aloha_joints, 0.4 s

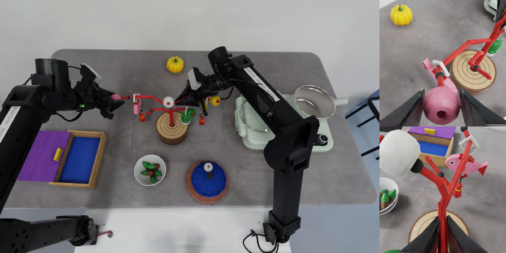R joints 22 123 116 -63 -57 -68, 390 14 203, -16 82 -55, 98 19 1, 8. L joints -1 82 77 -47 36 33, 368 205 245, 49 -56 -66, -72 -69 6, 33. Camera 0 6 770, 46 -4 -89, -1 -100 4
[-0.009, 1.435, 1.348, -0.819, 0.621, 0.570, 0.36, 0.380, 2.143, 2.031, -1.091, -0.997, -1.189, 0.08]

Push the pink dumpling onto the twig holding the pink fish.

[-0.050, 1.473, 1.335, -0.759, 0.595, 0.547, 0.33, 0.381, 2.154, 2.019, -1.102, -0.933, -1.188, 0.00]
